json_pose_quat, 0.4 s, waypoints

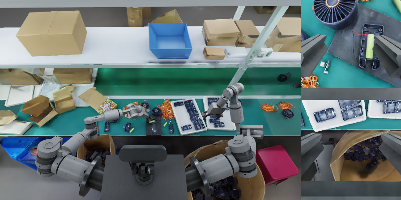R 407 -469 296, 2 2 -100, -2 -100 -2, 74. L 548 -16 81, 24 -40 -88, -91 -42 -6, 65. Camera -162 -30 1439, 54 1 -84, 0 -100 -1
{"right": {"position": [0.407, -0.469, 0.296], "rotation": [0.012, -1.000, 0.008, -0.012], "gripper": 0.074}, "left": {"position": [0.548, -0.016, 0.081], "rotation": [0.106, 0.814, -0.528, 0.217], "gripper": 0.065}}

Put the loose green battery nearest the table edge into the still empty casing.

{"right": {"position": [0.408, -0.471, 0.297]}, "left": {"position": [0.531, 0.019, 0.065], "rotation": [0.127, 0.913, -0.358, 0.150], "gripper": 0.067}}
